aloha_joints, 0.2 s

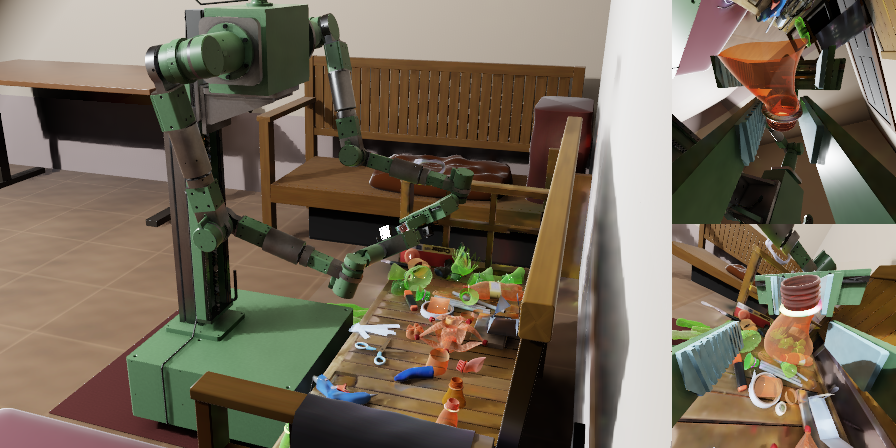R joints 101 -98 -90 -60 78 73 -138, 468 29 239, 17 97 -15, 86 -7 51, 74. L joints -107 -104 84 -63 -68 107 -45, 465 48 270, -33 -94 -5, 79 -30 54, 30. Torso joints 582. Base. Camera 873 -1655 916, -31 89 -34, 94 34 0
[-1.863, -1.819, 1.467, -1.093, -1.186, 1.866, -0.781, 0.35, 1.766, -1.713, -1.574, -1.042, 1.355, 1.282, -2.409, 0.87, 0.582, 0.000, 0.000, 0.000]

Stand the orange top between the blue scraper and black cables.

[-1.863, -1.819, 1.467, -1.093, -1.186, 1.866, -0.781, 0.28, 1.769, -1.719, -1.577, -1.035, 1.352, 1.276, -2.411, 0.87, 0.582, 0.000, 0.000, 0.000]
